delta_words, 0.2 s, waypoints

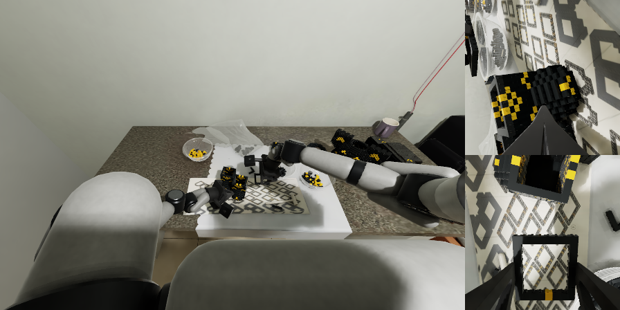R 126 569 427, -24 97 3, 3 -3 100, 54. L -9 616 380, 73 55 41, -40 83 -40, 0. Base. Camera 676, 0 71 70, 100 1 0

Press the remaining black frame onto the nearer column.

R left 13 up 14 away 3 close 40 L right 13 down 3 near 4 tipaway 1 ccw 1 B500500499
